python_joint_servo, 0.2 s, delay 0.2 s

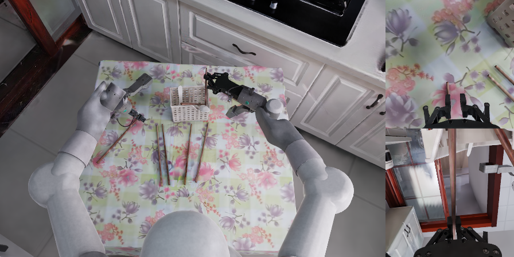R joints 76 29 -100 -46 -82 17 -42, 671 -42 250, 51 86 1, -86 50 9, 5. L joints -79 29 89 -49 -54 58 -34, 602 233 59, 23 -17 -96, -58 -81 1, 16. Camera 39 1 1243, 40 0 -92, 2 -100 1
right.servo_j([1.329, 0.501, -1.745, -0.810, -1.432, 0.293, -0.740])
right.gripper.move(0.005)
left.servo_j([-1.372, 0.507, 1.557, -0.853, -0.937, 1.020, -0.588])
left.gripper.move(0.016)

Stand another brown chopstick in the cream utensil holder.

right.servo_j([1.320, 0.495, -1.746, -0.803, -1.430, 0.292, -0.742])
right.gripper.move(0.000)
left.servo_j([-1.398, 0.439, 1.620, -0.737, -0.900, 0.992, -0.669])
